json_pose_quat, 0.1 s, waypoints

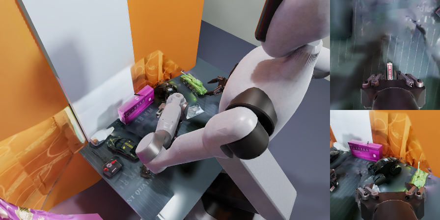R 297 -334 171, 79 20 -58, 25 -97 0, 90. L 332 -40 15, 0 0 -100, 0 -100 0, 25. Camera -11 598 1203, 33 -52 -79, -84 -54 0
{"right": {"position": [0.297, -0.334, 0.171], "rotation": [0.057, -0.881, -0.114, -0.455], "gripper": 0.090}, "left": {"position": [0.332, -0.040, 0.015], "rotation": [0.000, 1.000, 0.000, -0.001], "gripper": 0.025}}

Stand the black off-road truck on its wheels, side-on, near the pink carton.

{"right": {"position": [0.299, -0.333, 0.173]}, "left": {"rotation": [0.000, 1.000, 0.005, 0.000], "gripper": 0.026}}
